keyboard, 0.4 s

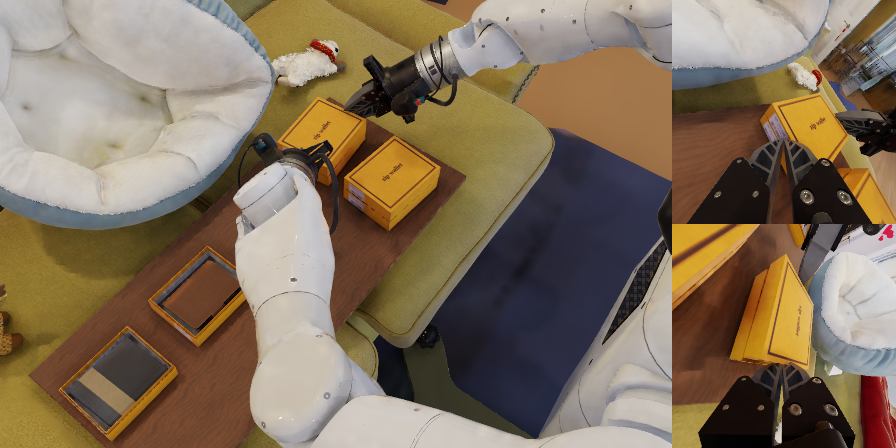R 25 902 844, -82 56 -7, -57 -81 17, 0. L -61 900 723, 5 62 78, 79 -51 35, 0. Camera 974, 0 83 55, 100 0 0

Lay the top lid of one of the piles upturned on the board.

R> d1 r34 s1 i2 q2 L> r34 i1 e2 j2
